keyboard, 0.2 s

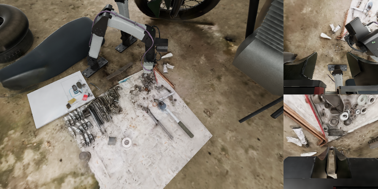R 60 711 605, 5 100 -6, -99 6 9, 12. L 114 410 704, 48 79 -38, -67 5 -74, 87. Camera 772, 0 89 45, 100 0 0

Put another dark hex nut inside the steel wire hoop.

R> a7 f14 w47 q7 j2 x12
